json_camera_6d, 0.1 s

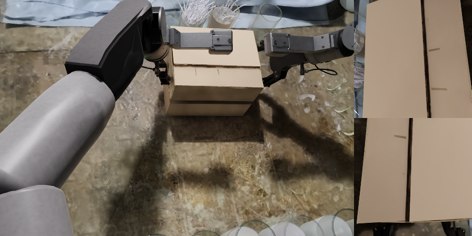R 203 -131 920, -62 10 77, -2 -99 12, 70. L -25 -132 876, 12 6 99, 2 100 -6, 70. Camera 859, 17 -42 -89
{"right": {"position": [0.203, -0.131, 0.920], "rotation": [-0.781, -0.056, -0.621, -0.020, -0.993, 0.115], "gripper": 0.070}, "left": {"position": [-0.025, -0.132, 0.876], "rotation": [0.992, -0.023, -0.123, 0.016, 0.998, -0.060], "gripper": 0.070}}

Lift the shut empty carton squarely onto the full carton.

{"right": {"position": [0.199, -0.124, 0.927], "rotation": [-0.777, -0.055, -0.627, -0.026, -0.992, 0.119], "gripper": 0.070}, "left": {"position": [-0.023, -0.124, 0.884], "rotation": [0.992, -0.029, -0.127, 0.021, 0.998, -0.066], "gripper": 0.069}}
